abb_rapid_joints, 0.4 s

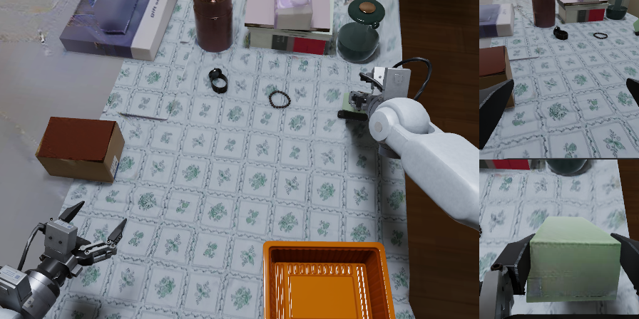R joints 11 63 -62 56 99 -19 29, 812 -193 165, 75 1 -66, 3 -100 2, 68. L joints 102 -62 -53 -118 -30 7 20, 418 336 196, 93 -26 -28, -26 -97 3, 98. Camera 92 20 1015, 50 7 -86, 14 -99 0
T_ROB_R: MoveAbsJ [10.7,62.8,-61.9,56.2,99.2,-19.2,28.5], vmax, fine, tool0;
T_ROB_R: g_MoveTo 68.1;
T_ROB_L: MoveAbsJ [102.2,-62.0,-52.6,-117.7,-30.4,7.3,20.1], vmax, fine, tool0;
T_ROB_L: g_MoveTo 98.4;

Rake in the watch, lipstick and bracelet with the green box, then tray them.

T_ROB_R: MoveAbsJ [7.0,52.6,-59.7,76.7,99.6,-16.3,38.0], vmax, fine, tool0;
T_ROB_R: g_MoveTo 28.7;
